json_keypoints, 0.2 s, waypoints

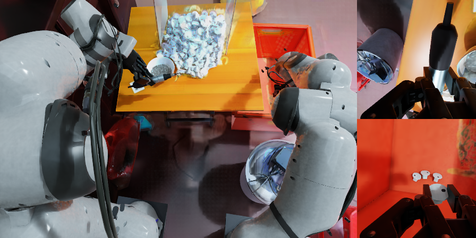R 672 -344 278, 10 25 -96, 13 -96 -23, 29. L 491 221 607, -5 -48 -88, 91 33 -23, 26. Camera 65 1 1310, 37 12 -92, 15 -99 -7
{"right": {"points": [660.0, -373.3, 394.1, 668.5, -320.0, 284.0, 675.0, -367.7, 272.6]}, "left": {"points": [496.6, 278.3, 712.5, 511.8, 228.3, 602.1, 469.7, 213.1, 612.8]}}

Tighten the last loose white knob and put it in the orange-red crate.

{"right": {"points": [685.0, -370.2, 282.4, 700.7, -326.8, 171.2, 697.8, -345.7, 165.2]}, "left": {"points": [480.6, 299.5, 700.5, 488.6, 250.6, 590.8, 468.7, 249.1, 591.8]}}
